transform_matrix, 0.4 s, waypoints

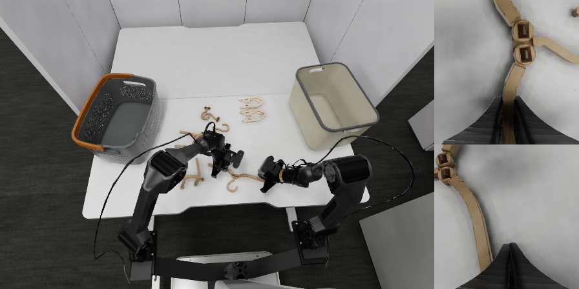R 253 -170 12, 36 48 -80, 78 -62 -2, 0. L 295 -14 14, -11 -18 -98, -88 47 1, 10. Camera -117 46 993, 48 -3 -88, -6 -100 0
right matrix: 0.508 0.781 0.363 0.253 0.617 -0.624 0.479 -0.170 0.601 -0.019 -0.799 0.012; gripper: 0.000
left matrix: -0.455 -0.884 -0.110 0.295 -0.865 0.468 -0.182 -0.014 0.212 0.012 -0.977 0.014; gripper: 0.010

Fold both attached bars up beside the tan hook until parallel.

right matrix: 0.548 0.749 0.372 0.220 0.607 -0.662 0.440 -0.164 0.576 -0.015 -0.817 0.012
left matrix: -0.173 -0.984 -0.051 0.300 -0.961 0.180 -0.211 -0.018 0.217 0.012 -0.976 0.019; gripper: 0.000
